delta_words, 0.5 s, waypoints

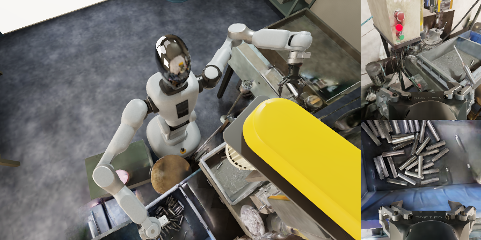R -152 1310 -254, -2 96 -27, 54 -22 -81, 100. L 624 919 491, -2 58 -81, -100 2 5, 102. Camera 1212, 0 93 36, 100 0 0

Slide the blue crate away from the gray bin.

R left 13 near 6 cw 1 close 3
